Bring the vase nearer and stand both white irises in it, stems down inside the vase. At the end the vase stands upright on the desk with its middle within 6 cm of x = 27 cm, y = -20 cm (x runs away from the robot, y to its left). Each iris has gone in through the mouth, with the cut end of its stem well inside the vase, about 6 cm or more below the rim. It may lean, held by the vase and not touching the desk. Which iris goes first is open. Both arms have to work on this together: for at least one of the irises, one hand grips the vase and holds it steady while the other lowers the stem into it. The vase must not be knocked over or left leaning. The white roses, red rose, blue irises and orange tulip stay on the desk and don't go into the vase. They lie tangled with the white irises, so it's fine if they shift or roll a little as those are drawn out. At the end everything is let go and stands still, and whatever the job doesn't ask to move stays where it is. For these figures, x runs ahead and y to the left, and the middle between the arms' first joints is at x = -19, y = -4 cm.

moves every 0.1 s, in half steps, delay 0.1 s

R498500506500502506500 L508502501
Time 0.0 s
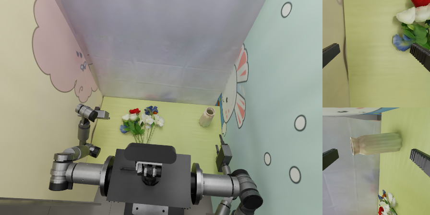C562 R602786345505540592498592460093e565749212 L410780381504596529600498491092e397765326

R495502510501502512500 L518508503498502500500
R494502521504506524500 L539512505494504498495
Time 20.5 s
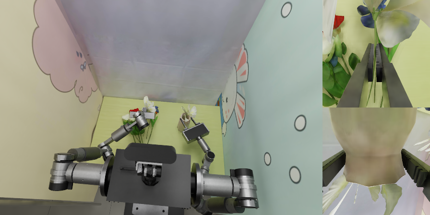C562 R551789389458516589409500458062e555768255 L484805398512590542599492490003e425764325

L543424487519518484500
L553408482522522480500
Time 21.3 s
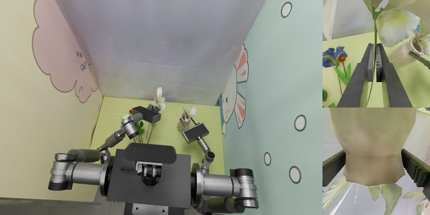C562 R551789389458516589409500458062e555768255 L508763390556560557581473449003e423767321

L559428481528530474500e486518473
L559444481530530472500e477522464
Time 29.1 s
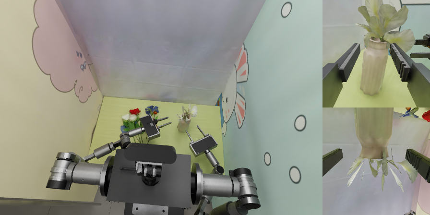C562 R561790368458516589409500458082e558764239 L524779377592508539540486410039e394775305

done
